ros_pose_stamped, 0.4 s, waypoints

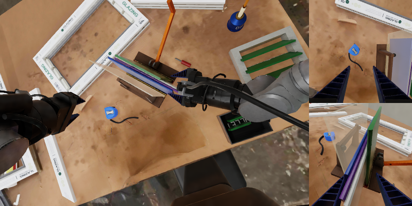R 387 -67 115, 57 71 -42, 81 -56 16, 66. L 421 235 250, 28 6 -96, 58 -80 12, 51. Camera 258 -78 692, 16 17 -97, -39 -89 -22
right_pose: {position: {x: 0.3870, y: -0.0671, z: 0.1146}, orientation: {x: -0.725, y: -0.430, z: -0.503, w: 0.188}}
right_gripper: {position: 0.0657}
left_pose: {position: {x: 0.4211, y: 0.2350, z: 0.2503}, orientation: {x: 0.939, y: 0.313, z: 0.142, w: 0.015}}
left_gripper: {position: 0.0510}

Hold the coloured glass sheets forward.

right_pose: {position: {x: 0.3870, y: -0.0672, z: 0.1145}, orientation: {x: -0.725, y: -0.430, z: -0.503, w: 0.189}}
right_gripper: {position: 0.0654}
left_pose: {position: {x: 0.4181, y: 0.2384, z: 0.2512}, orientation: {x: 0.939, y: 0.312, z: 0.140, w: 0.017}}
left_gripper: {position: 0.0522}
